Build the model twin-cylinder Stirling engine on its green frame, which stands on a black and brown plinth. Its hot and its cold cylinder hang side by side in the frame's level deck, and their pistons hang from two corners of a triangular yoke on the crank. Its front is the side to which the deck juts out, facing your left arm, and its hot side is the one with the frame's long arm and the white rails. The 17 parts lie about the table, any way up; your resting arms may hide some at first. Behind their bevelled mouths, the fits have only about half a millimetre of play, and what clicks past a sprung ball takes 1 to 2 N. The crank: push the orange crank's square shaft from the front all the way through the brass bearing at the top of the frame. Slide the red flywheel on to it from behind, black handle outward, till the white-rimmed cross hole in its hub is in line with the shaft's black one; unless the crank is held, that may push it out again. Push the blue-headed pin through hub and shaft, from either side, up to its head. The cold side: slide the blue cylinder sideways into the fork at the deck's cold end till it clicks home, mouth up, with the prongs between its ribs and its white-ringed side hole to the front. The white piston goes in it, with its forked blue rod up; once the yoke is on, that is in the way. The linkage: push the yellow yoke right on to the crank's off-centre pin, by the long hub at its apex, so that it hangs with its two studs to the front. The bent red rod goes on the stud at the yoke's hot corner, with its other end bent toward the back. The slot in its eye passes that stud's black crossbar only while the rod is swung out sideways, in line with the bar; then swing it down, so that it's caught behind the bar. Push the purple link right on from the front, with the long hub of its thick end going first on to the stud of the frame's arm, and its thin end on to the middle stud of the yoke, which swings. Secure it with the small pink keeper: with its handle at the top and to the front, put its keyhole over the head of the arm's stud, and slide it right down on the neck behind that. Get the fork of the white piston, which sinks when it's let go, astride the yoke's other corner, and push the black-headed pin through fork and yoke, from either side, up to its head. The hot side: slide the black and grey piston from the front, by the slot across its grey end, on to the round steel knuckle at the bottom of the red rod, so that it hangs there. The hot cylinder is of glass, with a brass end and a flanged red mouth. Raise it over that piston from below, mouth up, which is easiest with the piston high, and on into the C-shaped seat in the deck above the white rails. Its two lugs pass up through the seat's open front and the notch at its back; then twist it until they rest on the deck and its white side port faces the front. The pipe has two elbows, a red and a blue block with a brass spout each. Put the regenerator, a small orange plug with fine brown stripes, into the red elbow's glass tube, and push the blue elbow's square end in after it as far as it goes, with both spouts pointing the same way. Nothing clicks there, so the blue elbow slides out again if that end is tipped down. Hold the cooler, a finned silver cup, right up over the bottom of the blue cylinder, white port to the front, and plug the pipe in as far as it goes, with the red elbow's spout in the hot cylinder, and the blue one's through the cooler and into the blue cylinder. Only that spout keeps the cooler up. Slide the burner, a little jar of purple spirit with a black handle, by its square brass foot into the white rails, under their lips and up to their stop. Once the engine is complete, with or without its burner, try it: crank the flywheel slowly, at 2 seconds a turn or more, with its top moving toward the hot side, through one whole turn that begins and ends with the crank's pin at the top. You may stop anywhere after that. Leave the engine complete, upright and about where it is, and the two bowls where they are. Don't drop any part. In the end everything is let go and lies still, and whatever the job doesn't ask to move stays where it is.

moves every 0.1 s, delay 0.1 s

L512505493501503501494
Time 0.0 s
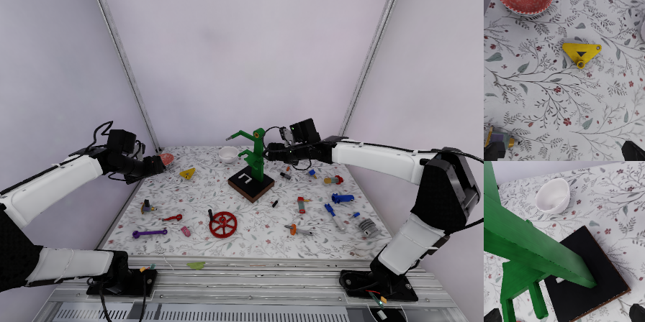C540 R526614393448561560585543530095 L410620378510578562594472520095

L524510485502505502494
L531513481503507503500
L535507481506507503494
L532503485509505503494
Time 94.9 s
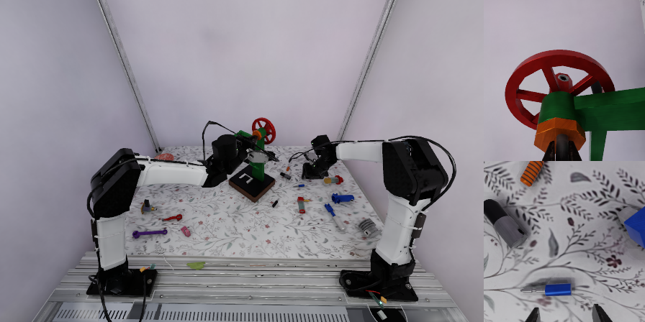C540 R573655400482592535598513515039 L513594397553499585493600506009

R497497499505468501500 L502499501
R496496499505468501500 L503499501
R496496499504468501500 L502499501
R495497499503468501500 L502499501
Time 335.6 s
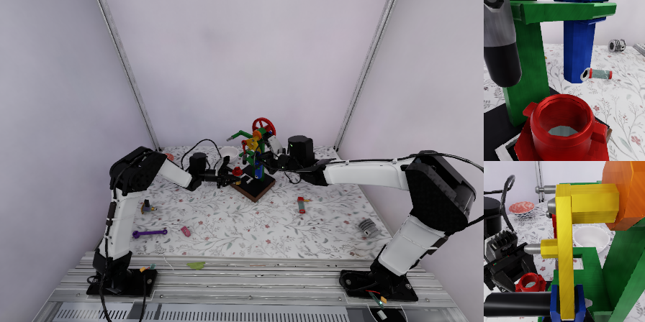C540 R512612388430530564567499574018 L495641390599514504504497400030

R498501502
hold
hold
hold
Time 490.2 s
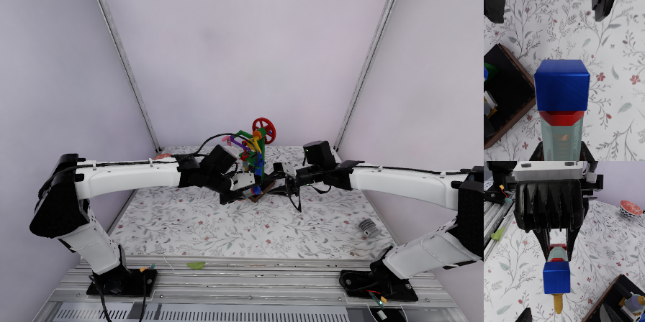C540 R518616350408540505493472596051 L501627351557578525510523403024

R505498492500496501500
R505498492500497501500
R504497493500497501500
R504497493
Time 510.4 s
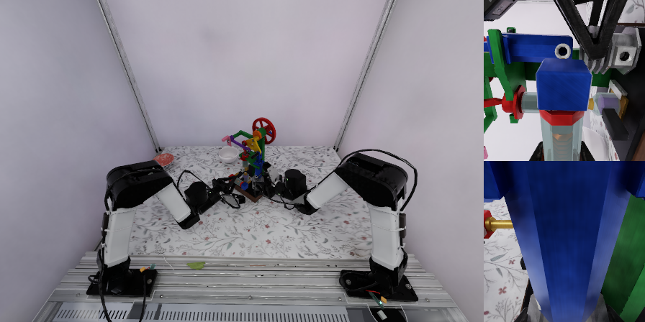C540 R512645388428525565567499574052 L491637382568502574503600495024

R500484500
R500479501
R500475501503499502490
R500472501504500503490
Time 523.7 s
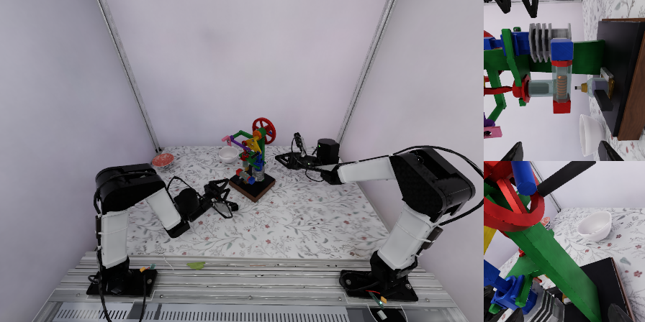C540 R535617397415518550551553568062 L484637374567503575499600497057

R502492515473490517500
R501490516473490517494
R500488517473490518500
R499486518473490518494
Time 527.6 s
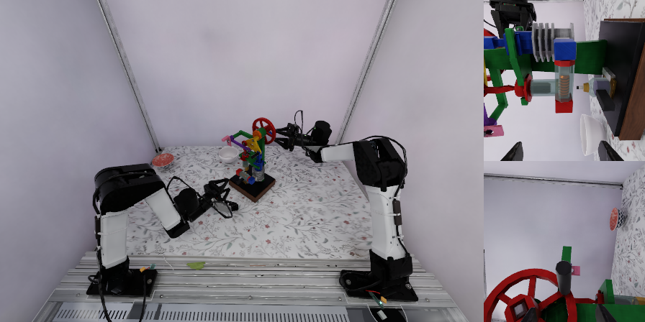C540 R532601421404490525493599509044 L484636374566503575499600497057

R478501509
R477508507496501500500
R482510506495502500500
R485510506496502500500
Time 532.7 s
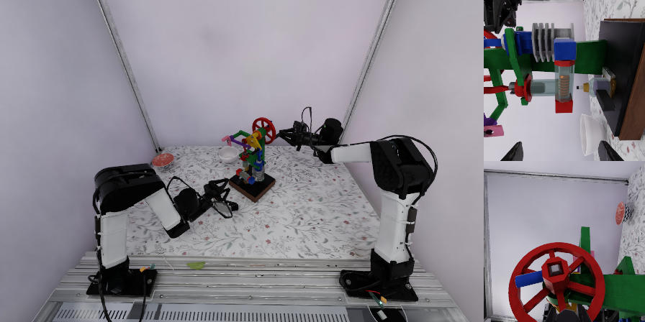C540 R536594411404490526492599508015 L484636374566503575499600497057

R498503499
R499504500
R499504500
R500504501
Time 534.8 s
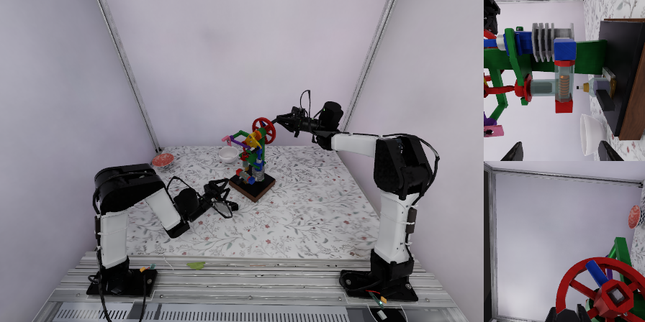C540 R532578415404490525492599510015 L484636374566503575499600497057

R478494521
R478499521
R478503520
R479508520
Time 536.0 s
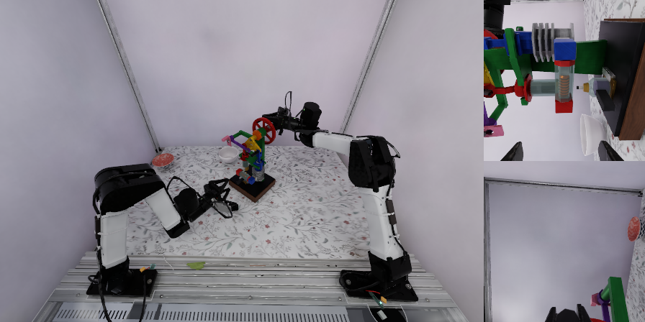C540 R519584427404489527491599510015 L484636374566503575499600497057

R498535503
R502537500
R504539496498498498490
R506538491498497498490
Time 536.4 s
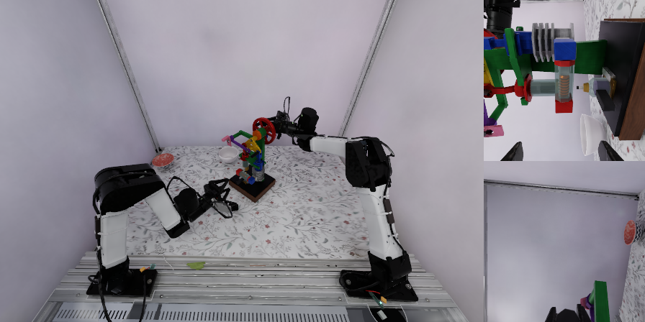C540 R518590428405489529492599510015 L484636374566503575499600497057

R509530487499496499490
R512520486501497500490
R514515485
R515510483
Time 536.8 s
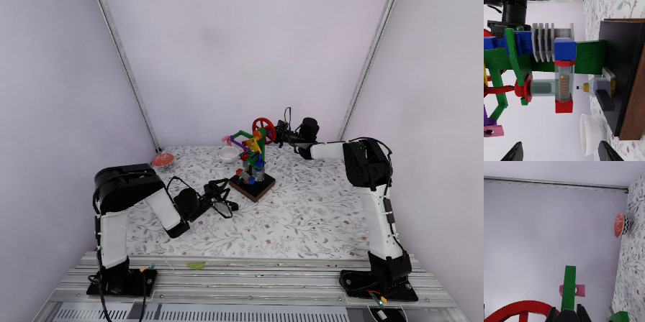C540 R521600425404490526492599509015 L484636374566503575499600497057

R516508483
R518503482
R518500482
R519496481
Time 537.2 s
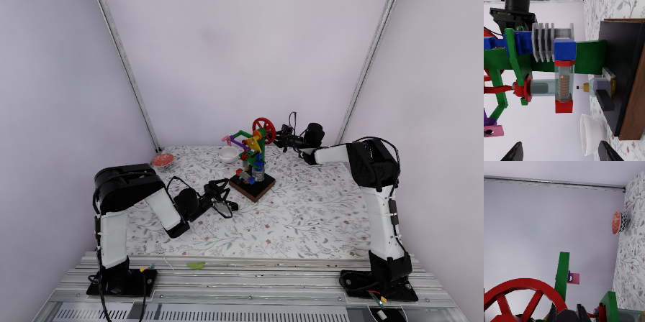C540 R526602420404489527491599509015 L484636374566503575499600497057

R519492481
R518488482
R517484482
R516480484
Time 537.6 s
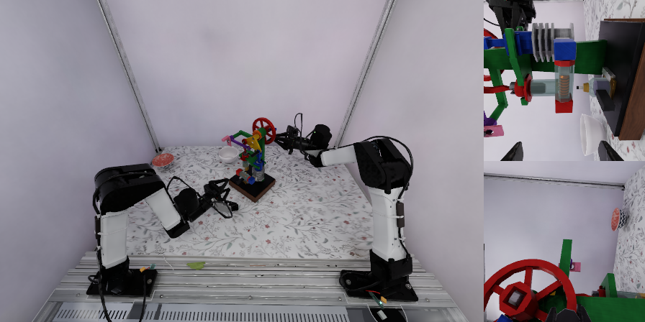C540 R531601416404490527492599510015 L484636374566503575499600497057

R515476485
R512472487
R510470489
R506467492
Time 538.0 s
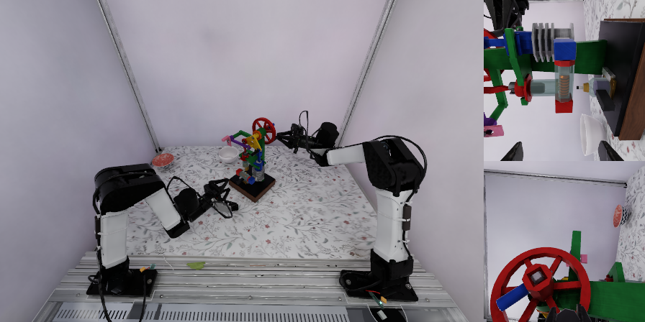C540 R535597412404490526492599510015 L484636374566503575499600497057

R503465493
R499464497
R496461500
R497464501
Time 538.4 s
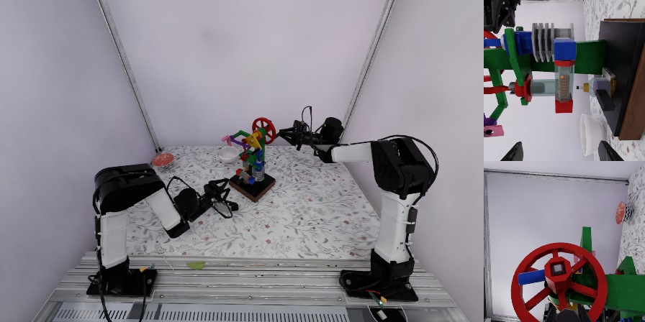C540 R536592411404491525493599508015 L484636374566503575499600497057

R498468502
R497474502
R497479502
R497481502
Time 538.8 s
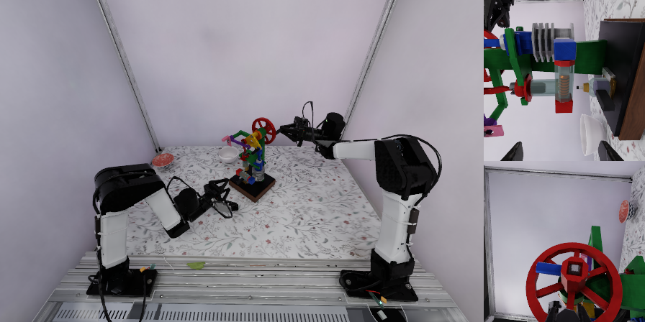C540 R536589411403491524493599508015 L484636374566503575499600497057

R497481502
R497483502
R498489501
R499496501
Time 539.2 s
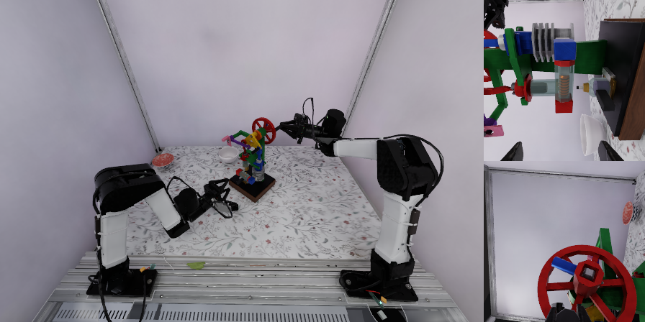C540 R536584411404490525492599509015 L484636374566503575499600497057

R501501500
R501502500
R501502500
R501502500
R501502500
R501502500
R501502500
R501502500
R501502500
hold
R500502499500499499540
R500502499500499499540
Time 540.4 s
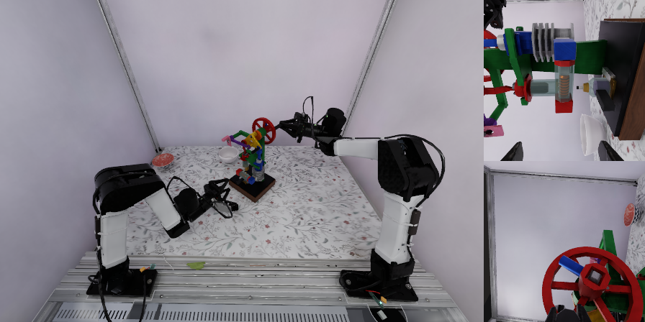C540 R535583411404490526492599509017 L484636374566503575499600497057

R500502499500499499540
R500501499500500499510
R500500499500500499505
R500500500
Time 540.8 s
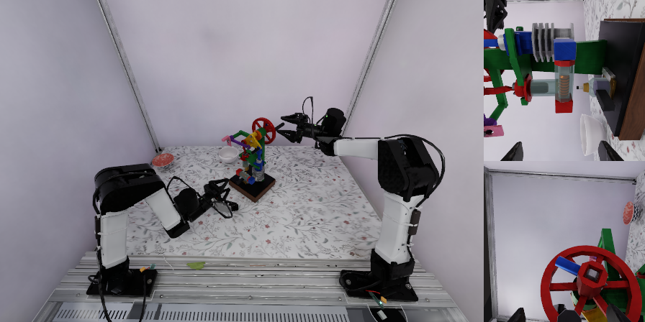C540 R535584411404491525492599508061 L484636374566503575499600497057

hold
R500498499
R503497499502500501500
R507496498
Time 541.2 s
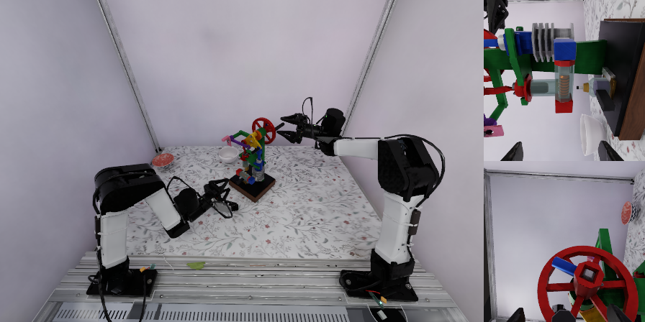C540 R535585411404491525493599507061 L484636374566503575499600497057

R511496497
R514497496
R520499495
R524502494
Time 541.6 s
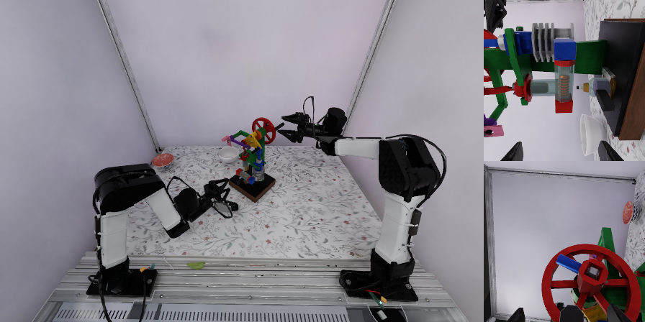C540 R537583411404491525493599509061 L484636374566503575499600497057

R525507492
R523508493
R519508493
R515507494
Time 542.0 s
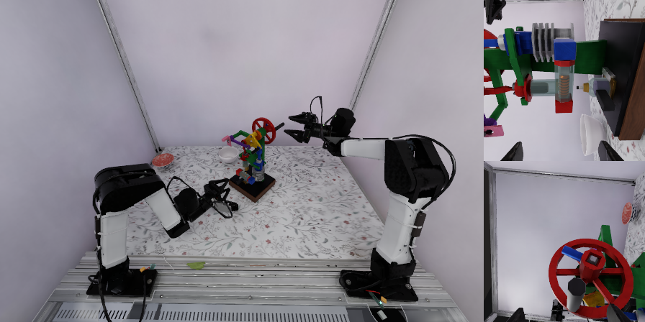C540 R543583409404490525493599510061 L484636374566503575499600497057

R513507494
R513507495
R514507495
R514508496
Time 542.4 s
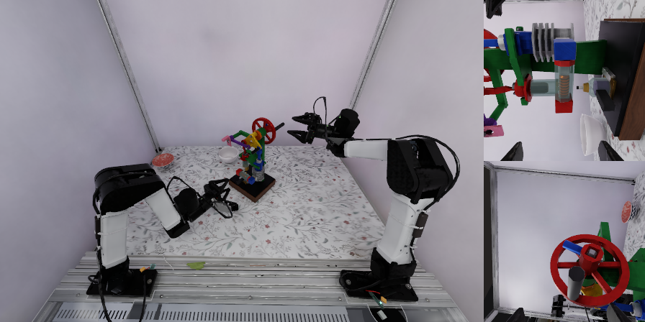C540 R546583408404490524492599511061 L484636374566503575499600497057

R512508496
R508508497
R505507498
R504507498497501501500
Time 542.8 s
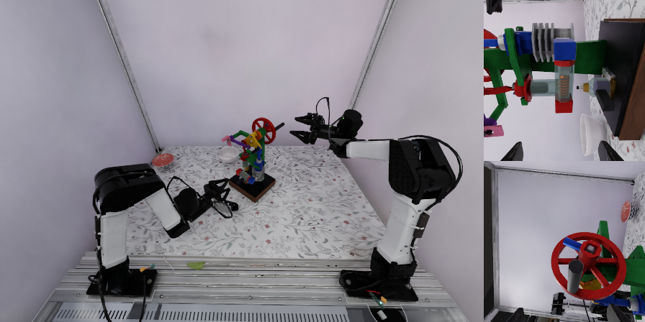C540 R548583407403490524492599511061 L484636374566503575499600497057

R504507499497501501500
R505507499497501501500
R504506500
R504503501
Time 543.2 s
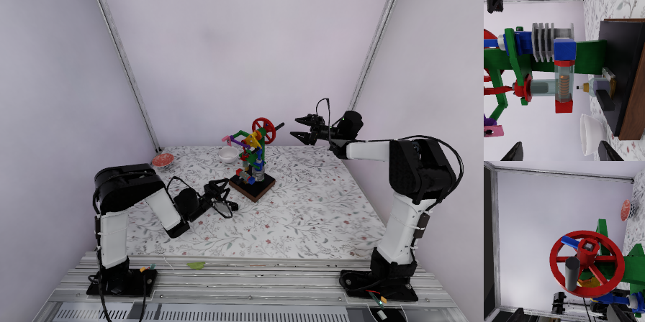C540 R549584407404490524492599510061 L484636374566503575499600497057

R502502501
hold
hold
hold
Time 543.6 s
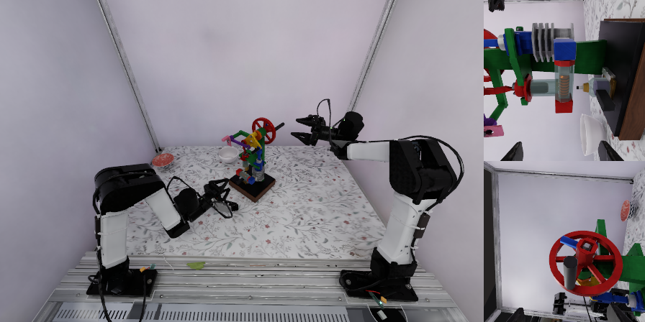C540 R549585407404489525491599509061 L484636374566503575499600497057

hold
hold
hold
hold
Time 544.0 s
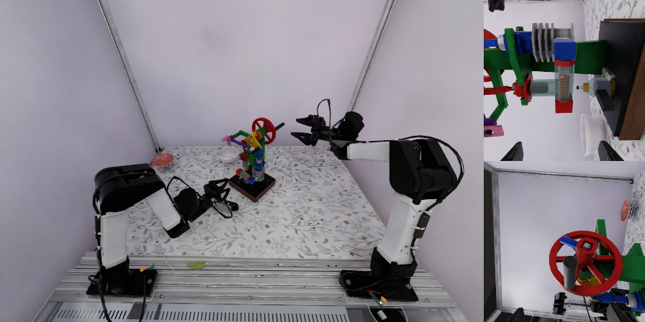C540 R549585407404489525491599509061 L484636374566503575499600497057

hold
hold
hold
hold
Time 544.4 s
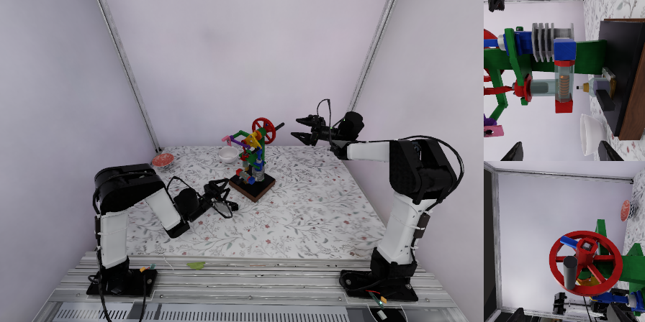C540 R549585407404489525491599509061 L484636374566503575499600497057

hold
hold
hold
hold
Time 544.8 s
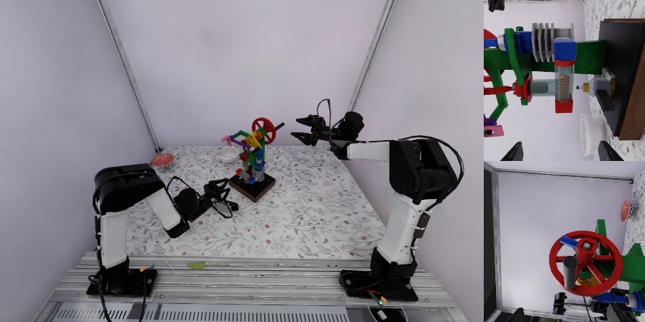C540 R549585407404489525491599509061 L484636374566503575499600497057

done
